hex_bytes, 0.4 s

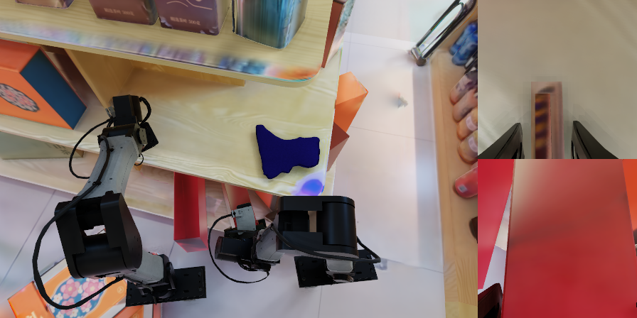R -4 909 245, -17 75 64, 96 -2 27, 76. L -311 727 445, -29 83 47, 86 1 52, 35. Camera 1103, -2 88 47, 100 2 0

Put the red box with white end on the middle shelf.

83E80475E817812820B8A83D8047507F081E7F84A7
